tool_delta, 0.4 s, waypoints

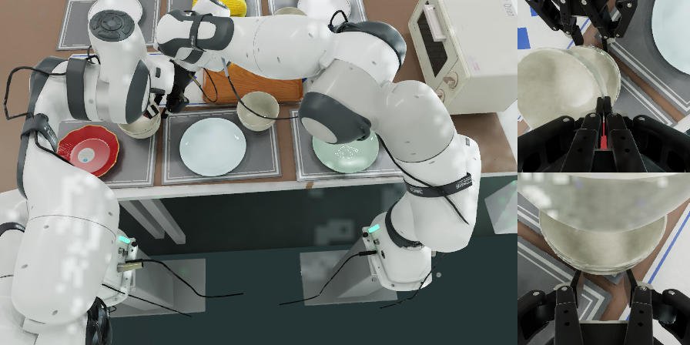R -285 891 601, -54 74 -40, -60 0 80, 46. L -294 771 524, -17 97 19, 66 26 -71, 4. Camera 931, 0 91 41, 100 0 0

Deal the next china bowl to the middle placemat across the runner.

R500500500500500500501 L483408519500513551496
